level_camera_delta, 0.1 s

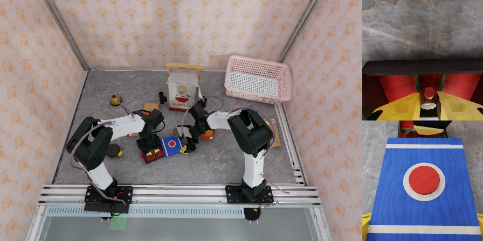R -3 912 405, -72 64 -26, -33 0 94, 78. L -132 914 361, 11 98 -17, 91 -3 40, 15. Camera 939, 1 86 50, 100 -1 0

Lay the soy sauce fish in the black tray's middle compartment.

R500500500500500500491 L500501500499500500513
